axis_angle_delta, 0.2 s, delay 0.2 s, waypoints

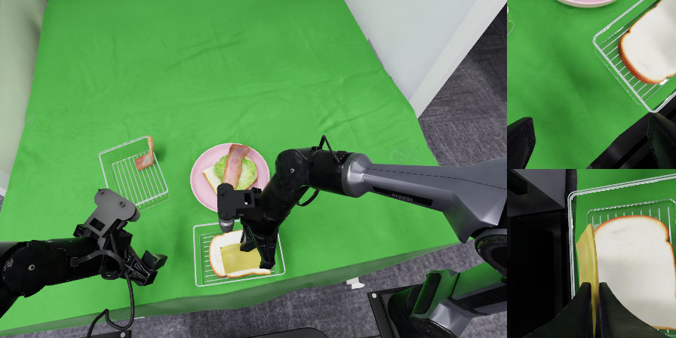R 163 -7 128, -23 46 -86, 96 -5 -28, 4. L 180 178 162, 28 -35 -90, -64 -76 10, 79. Camera 11 1 692, 49 -8 -87, -17 -99 0

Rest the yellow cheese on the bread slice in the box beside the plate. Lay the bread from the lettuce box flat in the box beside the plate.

right position: 0.2 0.3 -0.1; rotation: 0.46 -0.52 -0.72 1.3; gripper: 0.0
left position: -0.2 1.3 0.9; rotation: 0.26 -0.33 -0.91 7.3; gripper: 8.0
